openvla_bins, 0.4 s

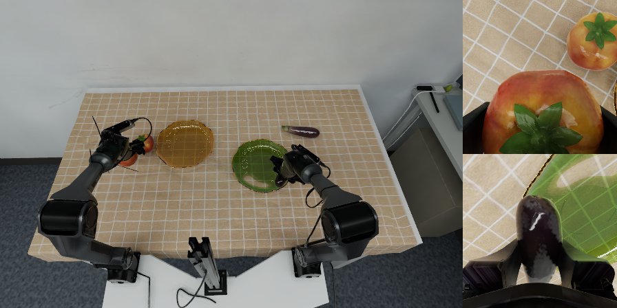R 198 72 971, 4 26 97, -79 -58 19, 36. L -382 5 959, -22 16 96, 86 -44 27, 76. Camera 954, 0 -53 -85

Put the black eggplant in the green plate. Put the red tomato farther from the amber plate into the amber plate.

95 114 141 126 131 124 0 196 83 158 128 128 127 88
